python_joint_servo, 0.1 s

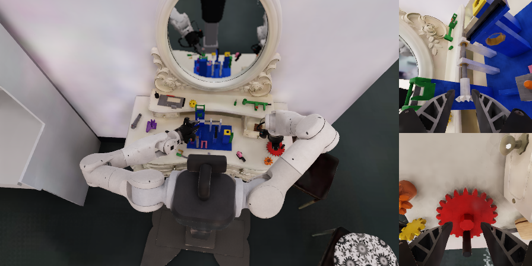R joints -143 52 98 -97 46 24 38, 380 -395 53, -3 -26 -97, 100 -7 -1, 44. L joints 47 -25 -16 -123 8 21 -5, 438 53 136, 68 -59 -43, -53 1 -85, 25. Camera -199 12 1242, 47 2 -88, 6 -100 1
right.servo_j([-2.491, 0.909, 1.708, -1.689, 0.808, 0.425, 0.658])
right.gripper.move(0.044)
left.servo_j([0.825, -0.433, -0.283, -2.151, 0.135, 0.366, -0.090])
left.gripper.move(0.025)

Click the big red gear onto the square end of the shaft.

right.servo_j([-2.503, 0.896, 1.709, -1.686, 0.806, 0.420, 0.637])
right.gripper.move(0.043)
left.gripper.move(0.024)
